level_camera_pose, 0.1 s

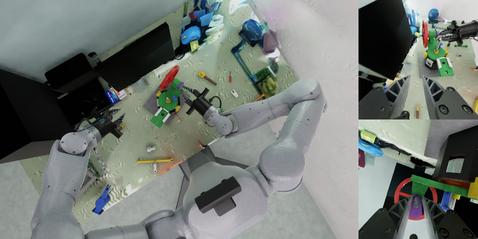R 23 1001 178, -72 26 65, -60 25 -76, 18. L -231 900 66, 43 72 54, 75 5 -66, 22. Camera 1154, 0 100 4, 100 0 0
R506750294428526565440525424018 L442725266543572554575505434022

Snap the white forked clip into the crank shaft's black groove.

L439725250551565556572503431023
